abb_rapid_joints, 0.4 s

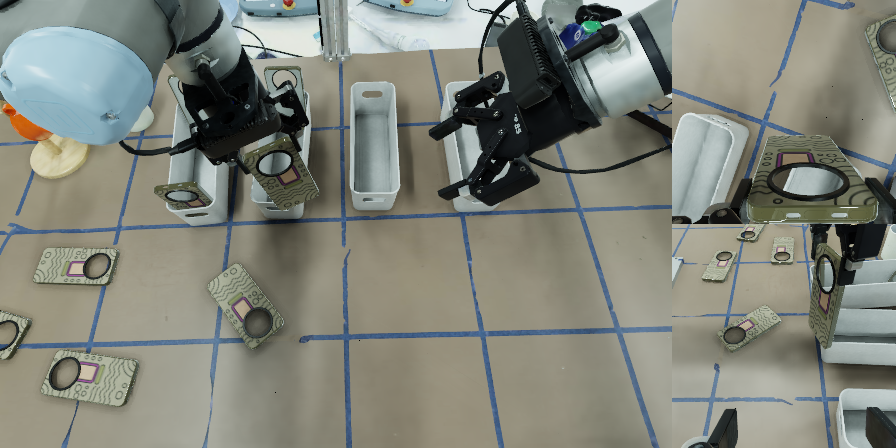R joints 81 -92 105 -95 -46 -103, 481 -126 300, 0 71 -71, 100 0 0, 87. L joints -100 -102 -89 -78 81 -209, 537 95 254, -2 -17 -99, -33 93 -16, 78. Camera 224 -14 693, 42 4 -91, -2 -100 -5
T_ROB_R: MoveAbsJ [81.1,-92.2,105.4,-95.0,-46.3,-103.1], vmax, fine, tool0;
T_ROB_R: g_MoveTo 86.7;
T_ROB_L: MoveAbsJ [-100.5,-102.0,-88.9,-78.0,80.5,-209.3], vmax, fine, tool0;
T_ROB_L: g_MoveTo 77.7;

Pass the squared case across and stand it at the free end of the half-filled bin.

T_ROB_R: MoveAbsJ [81.0,-92.3,105.3,-94.9,-46.4,-103.2], vmax, fine, tool0;
T_ROB_R: g_MoveTo 87.6;
T_ROB_L: MoveAbsJ [-102.1,-100.5,-92.8,-68.4,91.7,-187.8], vmax, fine, tool0;
T_ROB_L: g_MoveTo 37.6;
